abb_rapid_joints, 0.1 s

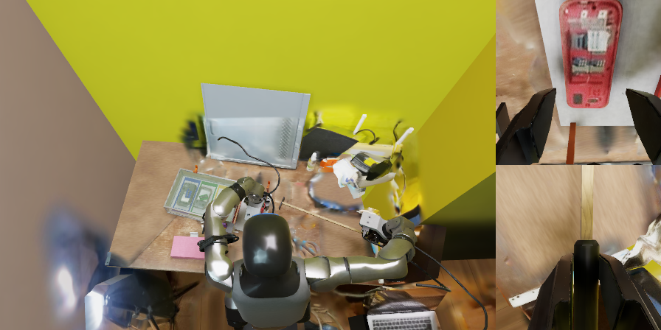R joints 3 -101 32 27 47 -22 60, 158 -379 97, 13 26 -96, 88 -47 -1, 18. L joints -98 23 -100 42 28 -58 -42, 302 17 51, 5 -3 -100, 33 95 -1, 60. Camera -143 41 1156, 50 1 -87, -3 -100 -2
T_ROB_R: MoveAbsJ [3.0,-100.7,31.8,26.6,47.5,-22.1,60.4], vmax, fine, tool0;
T_ROB_R: g_MoveTo 18.1;
T_ROB_L: MoveAbsJ [-97.7,22.7,-99.8,42.4,27.8,-57.7,-41.8], vmax, fine, tool0;
T_ROB_L: g_MoveTo 59.8;

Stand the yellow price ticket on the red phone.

T_ROB_R: g_MoveTo 0.0;
T_ROB_L: MoveAbsJ [-97.3,26.1,-99.4,35.3,22.5,-53.0,-47.8], vmax, fine, tool0;
T_ROB_L: g_MoveTo 60.2;
